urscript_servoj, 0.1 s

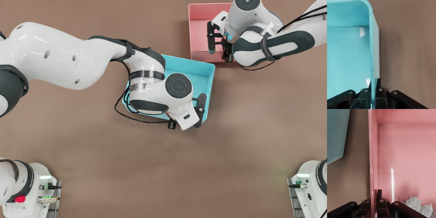R joints 7 26 24 -122 -25 147 -41, 504 -227 56, 7 -2 -100, 100 1 7, 3. L joints -34 29 -35 -120 35 142 10, 234 -6 62, 8 0 -100, -97 23 -8, 3. Camera -91 27 1040, 34 1 -94, -1 -100 -1
servoj([0.1176, 0.4523, 0.4185, -2.1224, -0.4351, 2.5659, -0.7081]) # right
rq_move(245) # right
servoj([-0.5850, 0.5097, -0.6138, -2.0928, 0.6183, 2.4794, 0.1824]) # left
rq_move(245) # left

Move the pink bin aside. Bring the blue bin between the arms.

servoj([0.1174, 0.4838, 0.4171, -2.0898, -0.4357, 2.5814, -0.7155]) # right
rq_move(255) # right
servoj([-0.5960, 0.5438, -0.6011, -2.0652, 0.6263, 2.4954, 0.2007]) # left
rq_move(255) # left
